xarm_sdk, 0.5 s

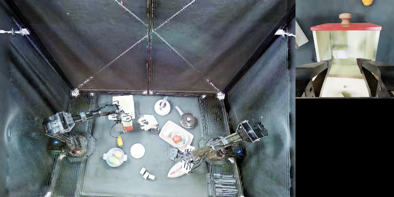R -97 -238 134, 0 0 -100, -95 31 0, 53. L 181 170 104, 5 -9 -99, -11 99 -9, 43. Camera -233 6 1242, 45 0 -89, 2 -100 1
right.set_servo_cartesian([-96.8, -238.2, 134.5, -179.8, -0.1, -107.9])
right.set_gripper_position(741)
left.set_servo_cartesian([181.0, 169.9, 103.9, -174.7, 2.5, -173.5])
left.set_gripper_position(604)

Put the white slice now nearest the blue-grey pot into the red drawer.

right.set_servo_cartesian([-96.6, -238.2, 134.3, -179.7, -0.2, -107.9])
right.set_gripper_position(738)
left.set_servo_cartesian([91.1, 149.3, 149.3, -174.0, 2.0, -166.6])
left.set_gripper_position(847)
